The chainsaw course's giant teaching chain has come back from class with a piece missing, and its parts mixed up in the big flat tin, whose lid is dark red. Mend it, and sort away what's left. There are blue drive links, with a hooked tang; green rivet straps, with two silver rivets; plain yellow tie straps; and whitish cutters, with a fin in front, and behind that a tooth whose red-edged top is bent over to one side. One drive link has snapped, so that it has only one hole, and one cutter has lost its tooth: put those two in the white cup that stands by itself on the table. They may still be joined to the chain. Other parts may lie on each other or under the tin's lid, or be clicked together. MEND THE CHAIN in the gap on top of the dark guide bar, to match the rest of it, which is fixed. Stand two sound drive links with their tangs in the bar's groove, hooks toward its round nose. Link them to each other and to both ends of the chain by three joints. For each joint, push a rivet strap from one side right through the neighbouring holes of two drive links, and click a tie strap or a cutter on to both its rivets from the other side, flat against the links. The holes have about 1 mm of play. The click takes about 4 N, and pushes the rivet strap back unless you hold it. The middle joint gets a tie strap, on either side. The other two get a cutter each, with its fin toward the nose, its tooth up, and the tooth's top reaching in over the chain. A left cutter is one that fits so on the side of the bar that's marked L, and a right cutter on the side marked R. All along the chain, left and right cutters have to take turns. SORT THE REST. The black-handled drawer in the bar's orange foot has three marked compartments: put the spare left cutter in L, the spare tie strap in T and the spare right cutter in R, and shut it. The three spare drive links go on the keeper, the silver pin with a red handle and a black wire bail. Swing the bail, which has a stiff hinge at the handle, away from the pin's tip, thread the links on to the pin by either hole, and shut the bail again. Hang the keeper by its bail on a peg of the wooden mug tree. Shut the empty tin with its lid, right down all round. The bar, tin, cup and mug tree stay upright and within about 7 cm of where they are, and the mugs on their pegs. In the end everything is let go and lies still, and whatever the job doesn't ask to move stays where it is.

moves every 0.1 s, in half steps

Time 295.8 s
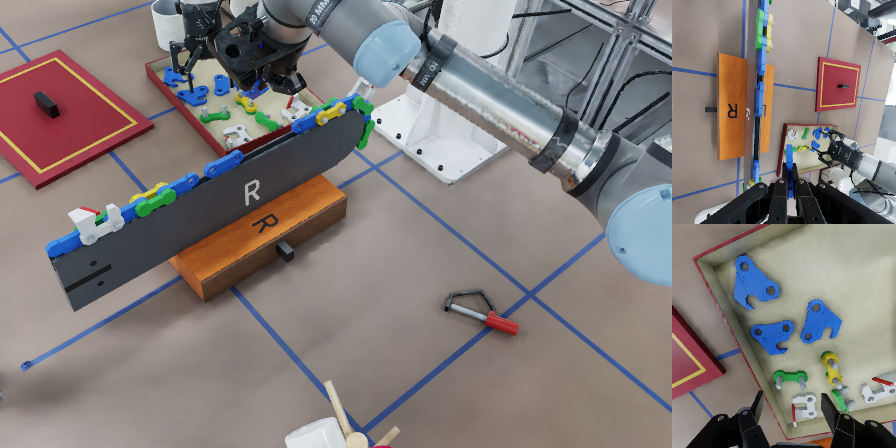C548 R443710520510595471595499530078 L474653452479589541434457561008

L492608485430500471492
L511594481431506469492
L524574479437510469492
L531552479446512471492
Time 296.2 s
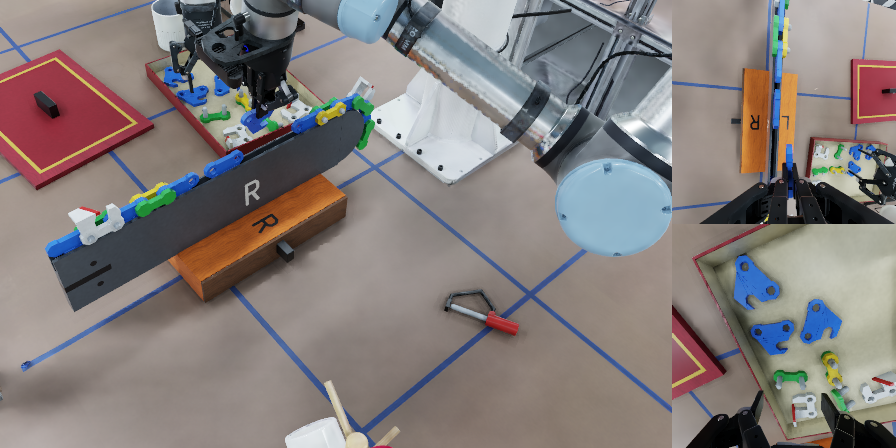C548 R443710520510595471595499530078 L474664450490598517431481569008

L529534485459510477492
L522518490473508485492
L512510495484506491492
L507504498493504496492
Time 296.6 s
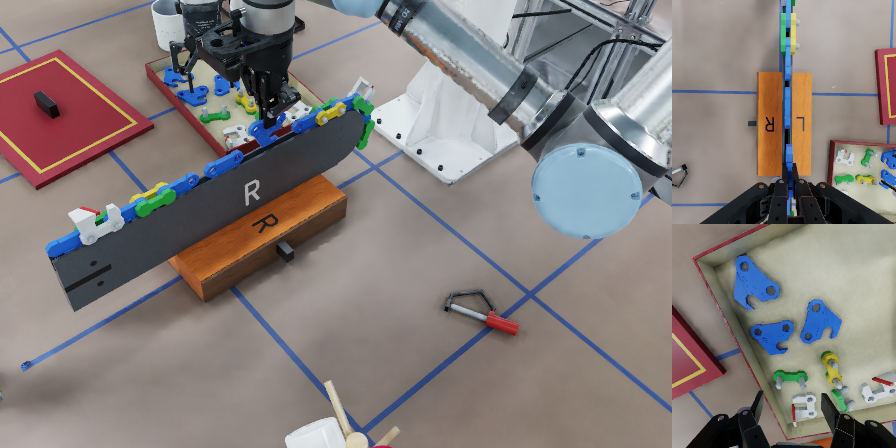C548 R443710520510595471595499530078 L477668448499600501433499574008

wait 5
L499500502
L499502502
L500504500
L500506500
L500508500
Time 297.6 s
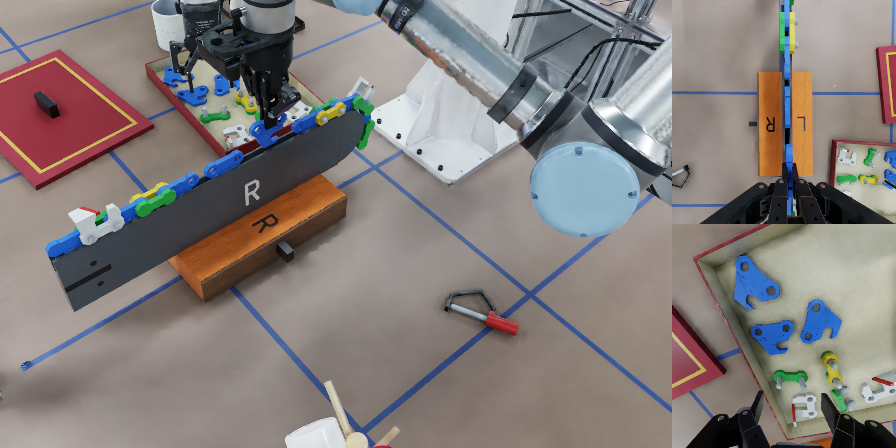C548 R443710520510595471595500530078 L477669449499600500434500575008

L500510500498498499492
L501512498
L500512497
L500510497
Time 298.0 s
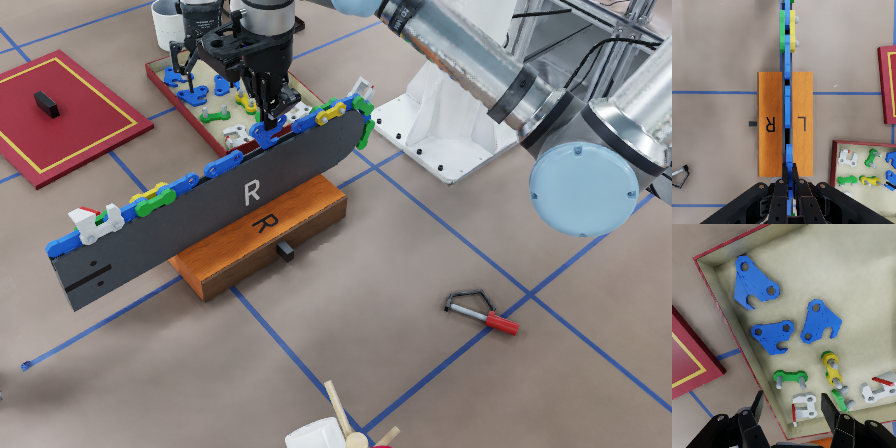C548 R443710520510595471595500530078 L477670449500600499433500574008

L500510497
L501508498
L500508500
L501508498
L501510498
L500512497
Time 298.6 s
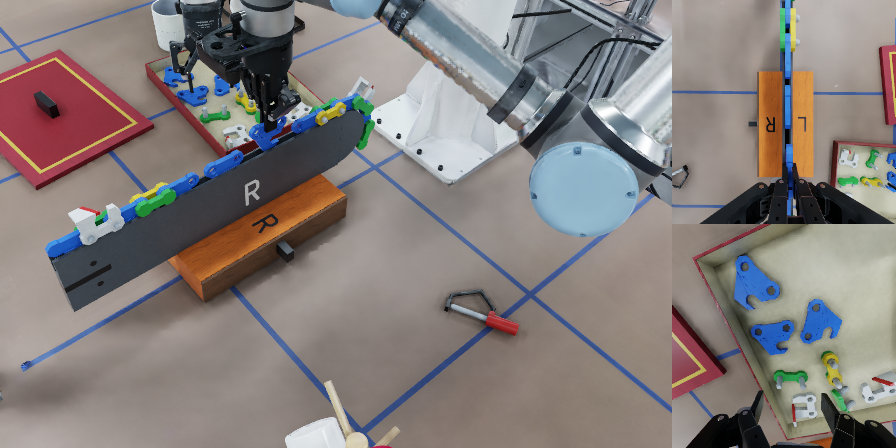C548 R443710520510595471595500530078 L477670449500600499433501574008

L500512497
L501512498
L501510498
L501512498
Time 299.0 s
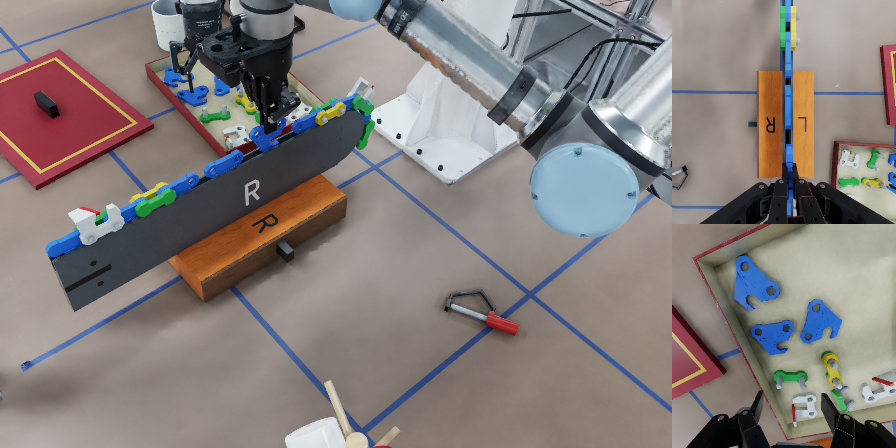C548 R443710520510595471595500530078 L477671449500600499433501574008

L501512498
L501512498
L501512498
L501512498
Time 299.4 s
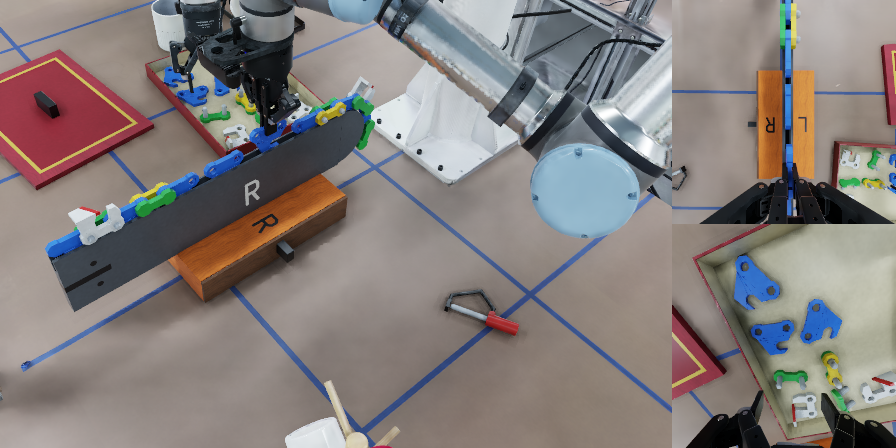C548 R443710520510595471595500530078 L477672449500600499433501574008

L501512498
L500512497
L500512497
L500512497
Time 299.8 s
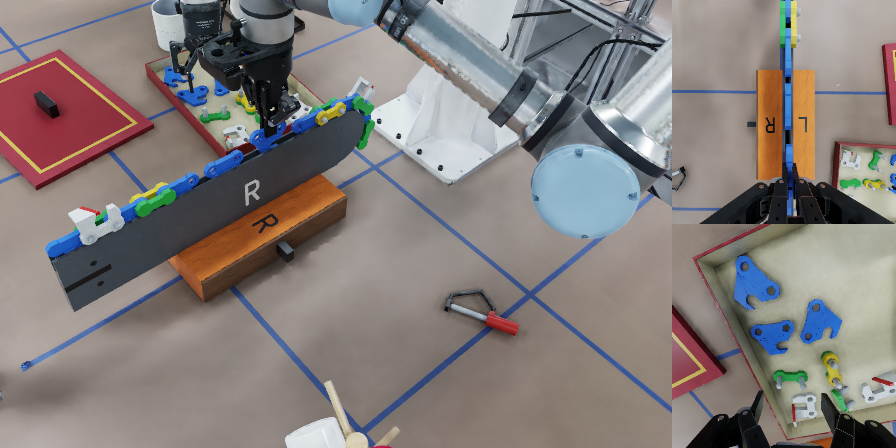C548 R443710520510595471595500530078 L477673449500600499433501574008

L501512498
L501512498
L501512498
L501512498
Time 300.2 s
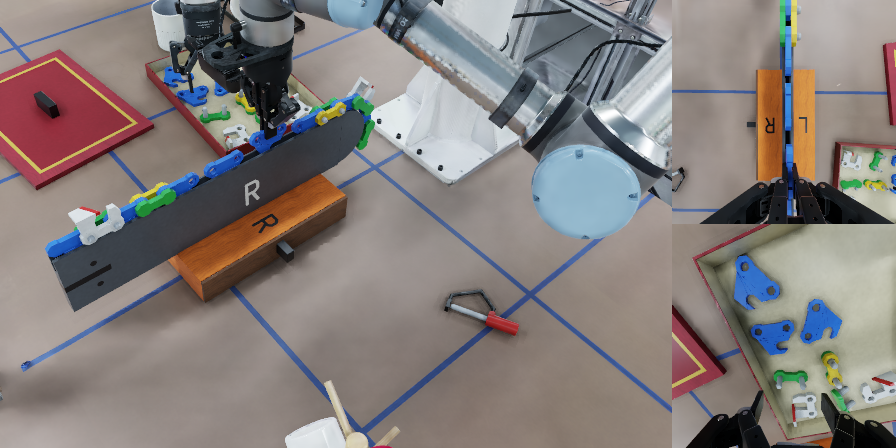C548 R443710520510595471595500530078 L477674449500600499433501574008

L501512498
L501512498
L501512498
L501512498
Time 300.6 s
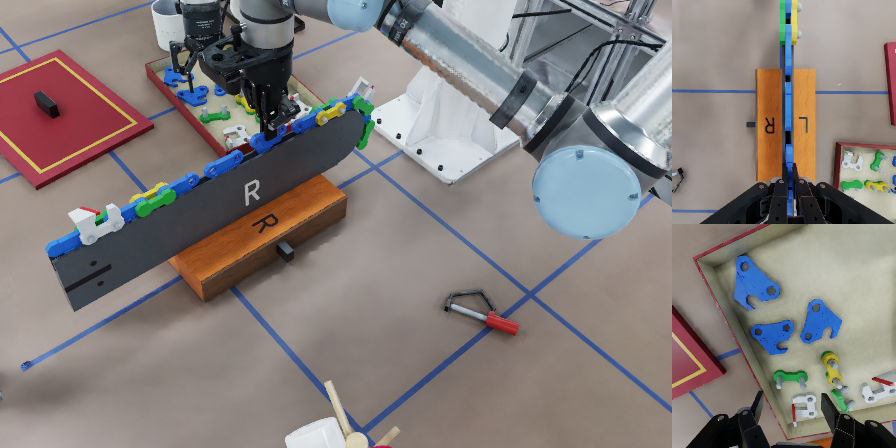C548 R443710520510595471595500530078 L477675449500600499433501574008

L501512498
L501512498
L500512497
L500512497
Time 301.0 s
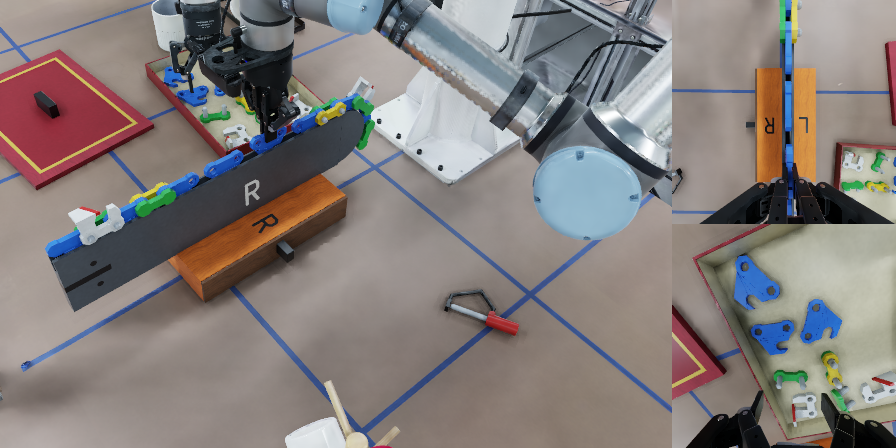C548 R443710520510595471595500530078 L477676449500600499433501574008

L500512497
L501512498
L501512498
L501510498
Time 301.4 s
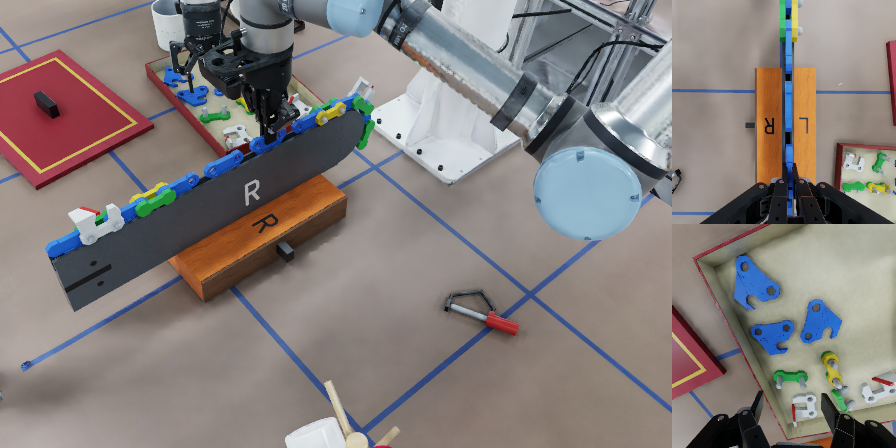C548 R443710520510595471595500530078 L477677449500600499433501574008

L501508498
L501508498
L501506498
L501506498
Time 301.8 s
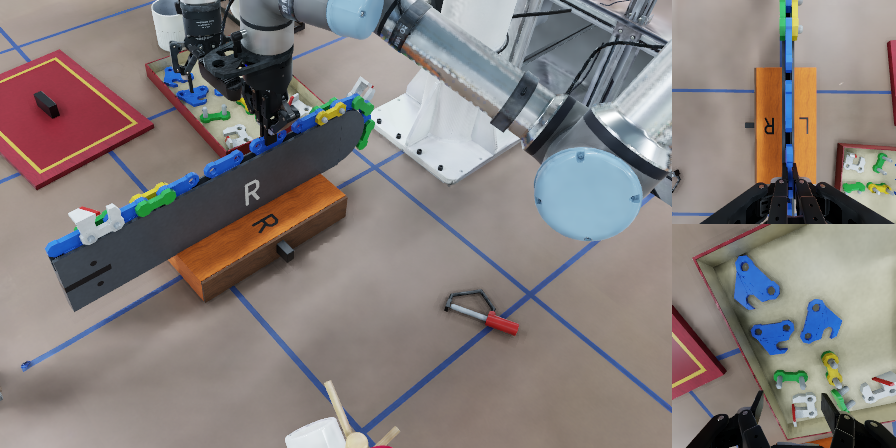C548 R443710520510595471595500530078 L477677449500600499433500574008

hold
hold
hold
hold
L501500498500500500514
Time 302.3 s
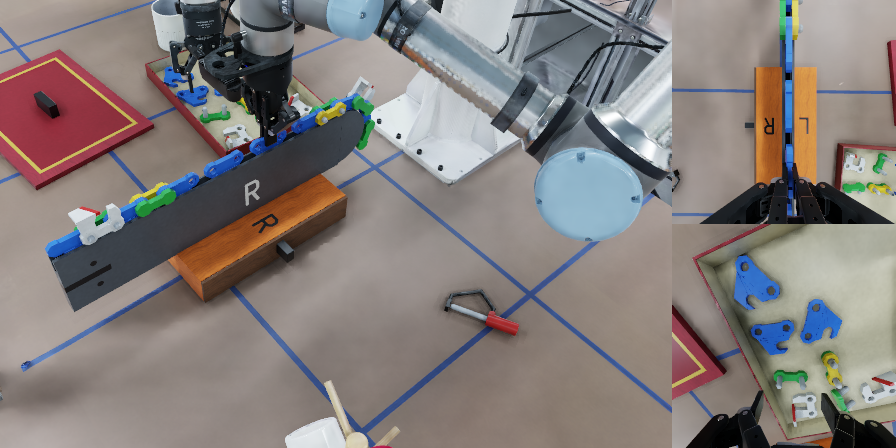C548 R443710520510595471595500530078 L477678449500600499433500574008

L501500498500500500512
L501492498500500500512
L501484498500500500512
L500476500
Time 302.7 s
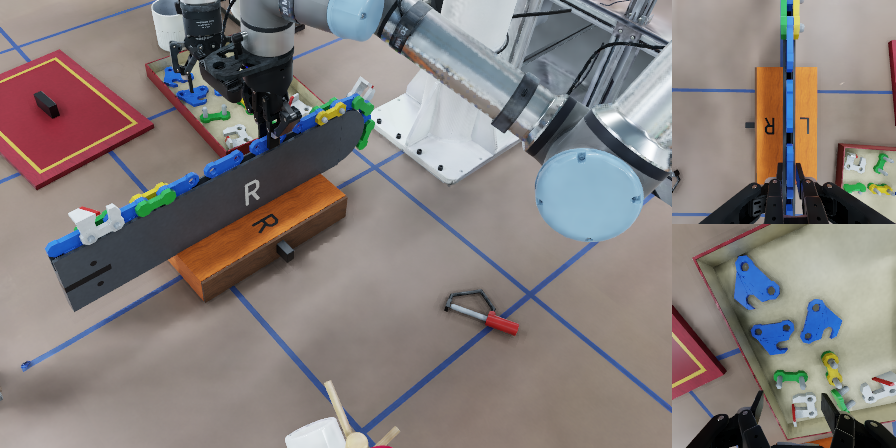C548 R443710520510595471595500530078 L478678449500600499433501574021

L500472500
L497468500
L496468499
L496470499
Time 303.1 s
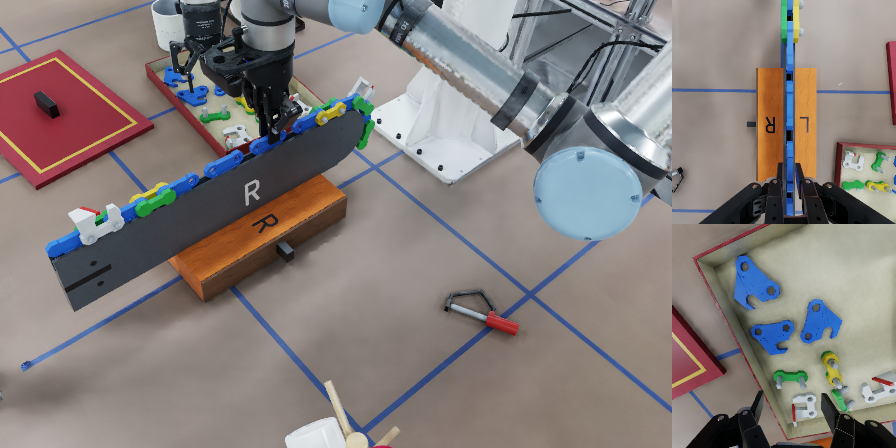C548 R443710520510595471595500530078 L478675449500600499433501574020

L497472497
L498474499
L498474499
L497478500
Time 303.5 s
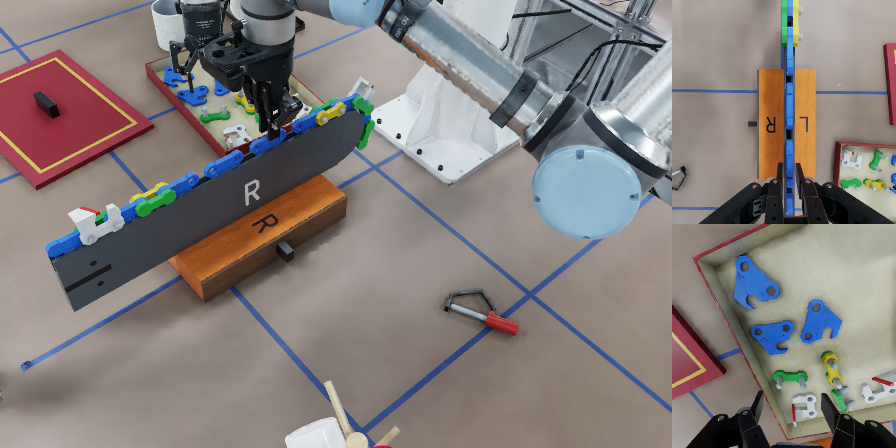C548 R443710520510595471595500530078 L478673449500600499433501574020

L497478500
L497480500
L496480499
L496482499
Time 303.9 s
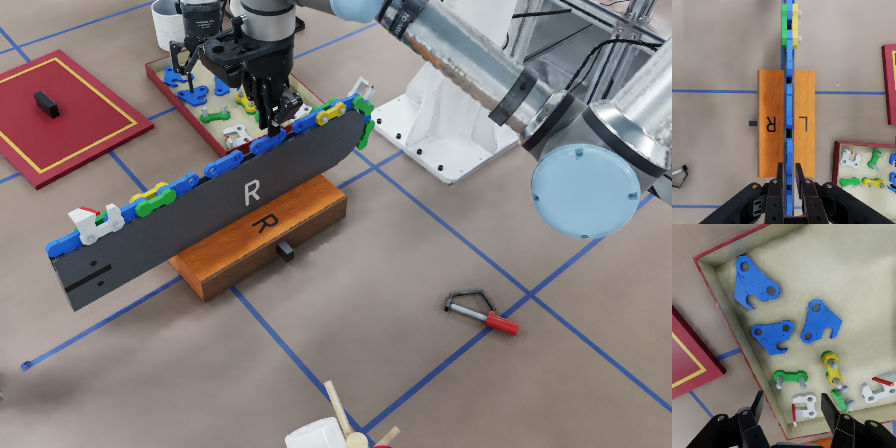C548 R443710520510595471595500530078 L478671449500600499433501574020

L496482499
L497482500
L497484500
L498484499
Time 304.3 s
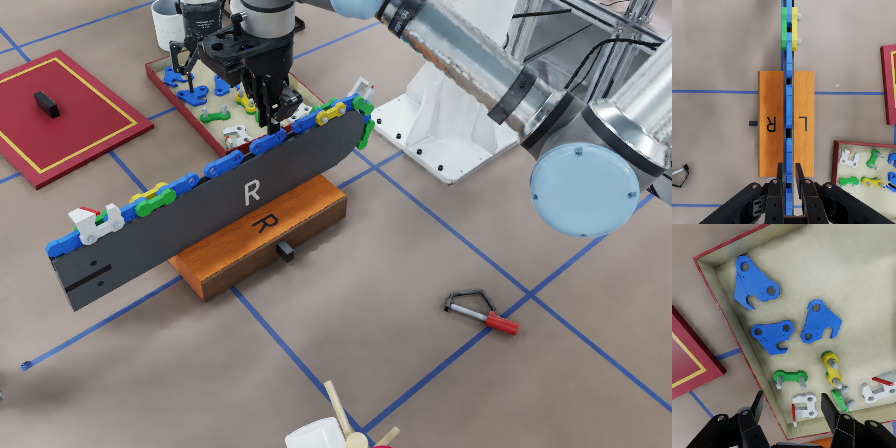C548 R443710520510595471595500530078 L478670449500600499433501574020

L498484499
L498484499
L497482500
L497482500
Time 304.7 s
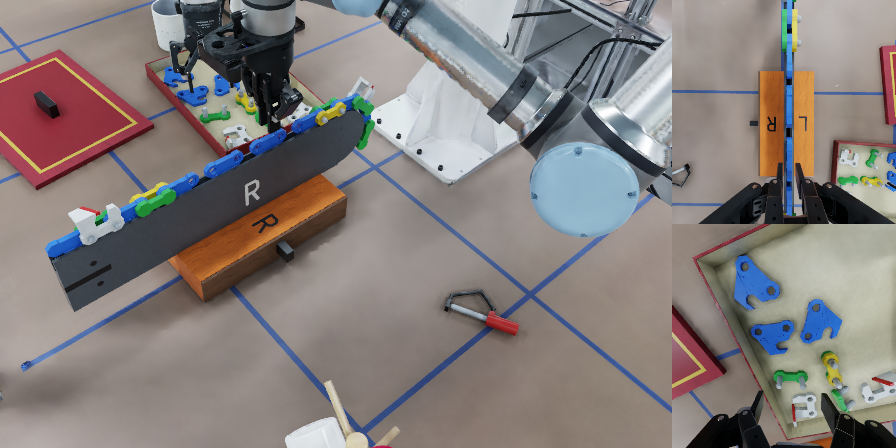C548 R443710520510595471595500530078 L478669449500600499433501574020

L497482500
L496484499
L496488499
L496490499
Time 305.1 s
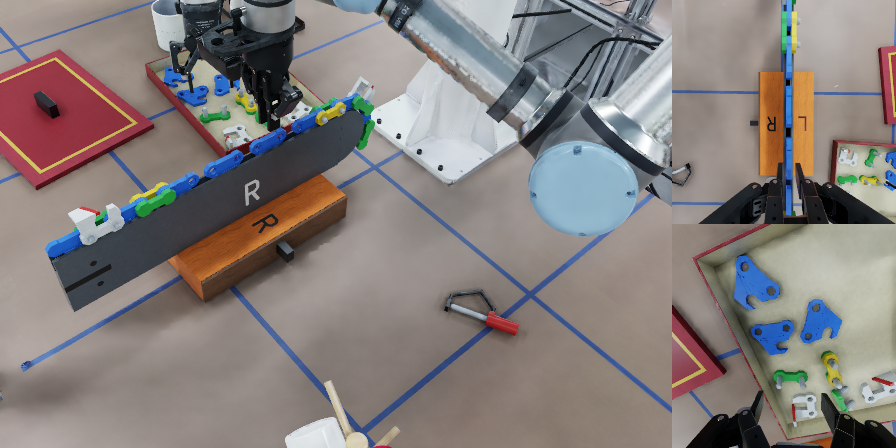C548 R443710520510595471595500530078 L478668449500600499433501574020

L498490499
L498492499
L498492499
L498494499
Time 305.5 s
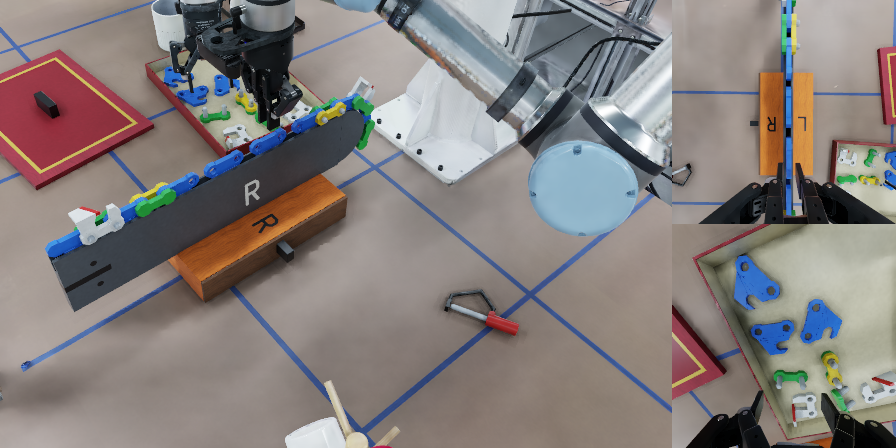C548 R443710520510595471595500530078 L477668448500600499433500574020

L498496499
hold
hold
hold
hold
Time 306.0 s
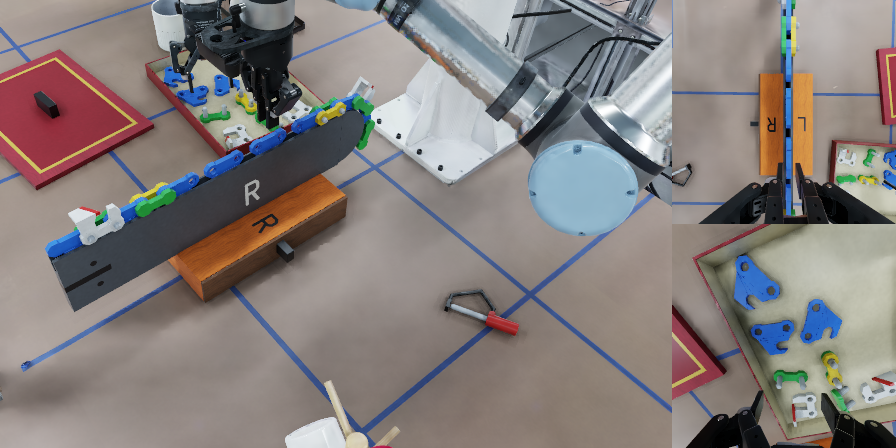C548 R443710520510595471595500530078 L477667448500600499433500574020

R502510494500500500482
R504522490498498499482
R504524490498498499482
R506532487
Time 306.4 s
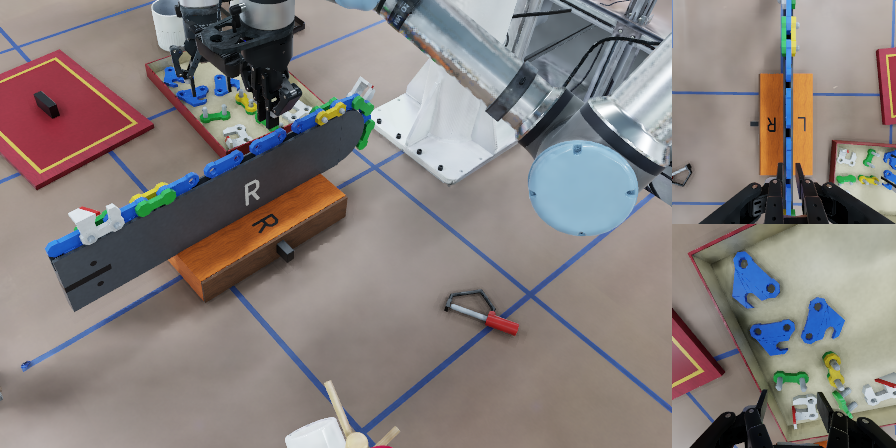C548 R443712519510595471595499530064 L477667448500600499433500574020

R506536487500498500492
R506532487
R505530488
R506528490
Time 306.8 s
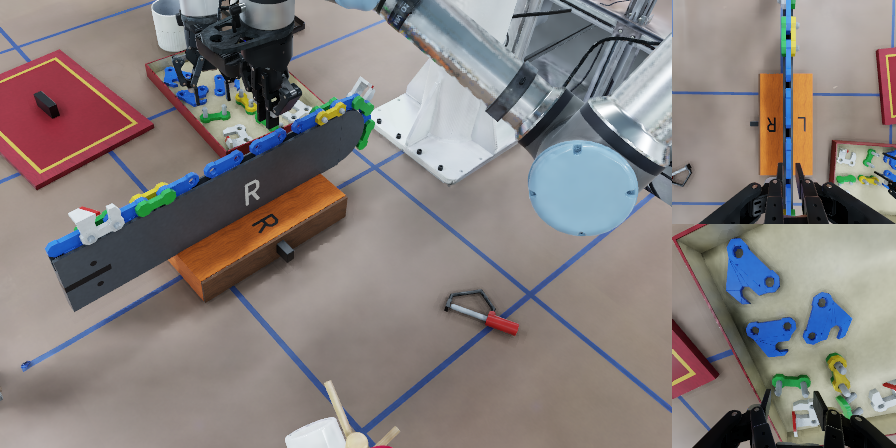C548 R443716518510595471595499531060 L477667448500600499433500574020

R505526491
R505524491
R504522493
R504520493
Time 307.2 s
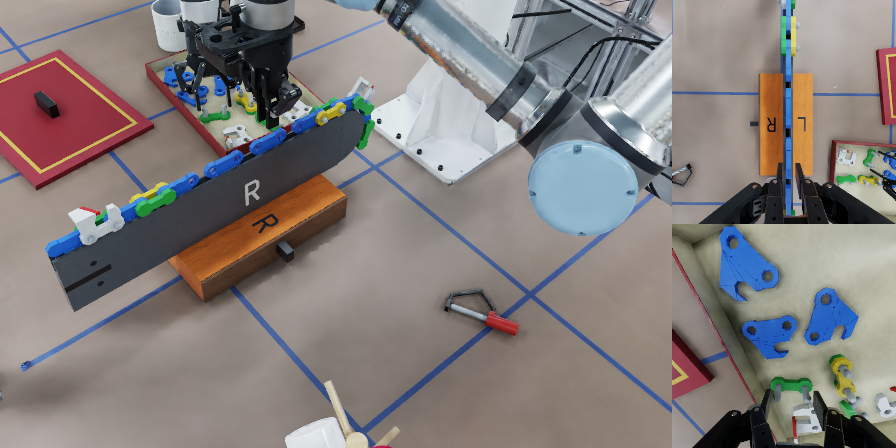C548 R444719517510595471595499531060 L477667448500600499433500574020

R504516493
R504514493
R502512494
R502510494
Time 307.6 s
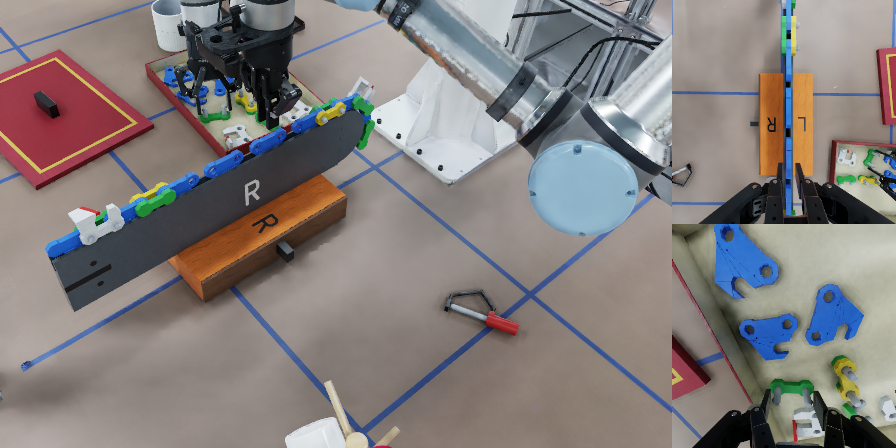C548 R444720516510595471595499531060 L477667448500600499433500574020

R503508497
R503506497
R503504497
R503502497
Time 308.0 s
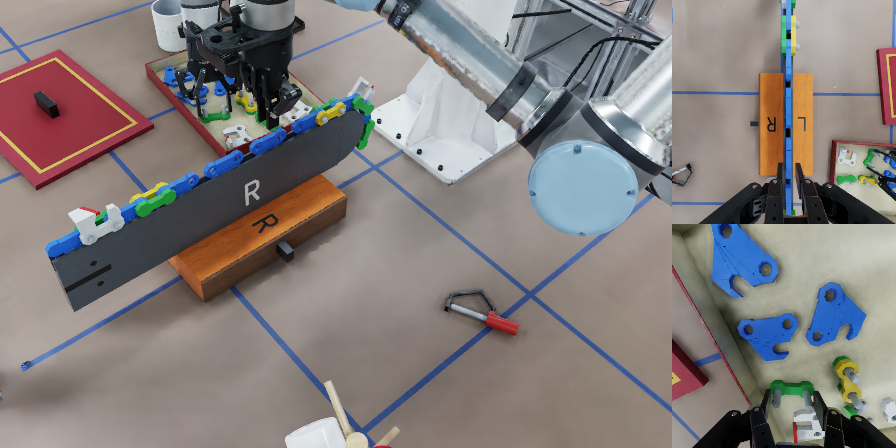C548 R444721516510595471595499531060 L477667448500600499433500574020

R501502498498500499460
R501502498498500499460
R501500498500500500460
hold
